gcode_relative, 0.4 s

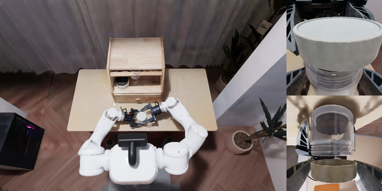R 358 -41 93, -23 91 -34, -97 -25 0, 78. L 361 -40 21, -4 -92 -39, -100 5 0, 77. Camera -120 -49 1350, 46 -1 -89, -3 -100 -1

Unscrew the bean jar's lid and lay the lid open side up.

T1 G91 G1 X0.2 Y-31.4 Z1.0 A1.4 B3.2 C-8.3 S37.6
T2 G91 G1 X-0.3 Y-0.2 Z0.1 A0.0 B0.0 C0.0 S36.2
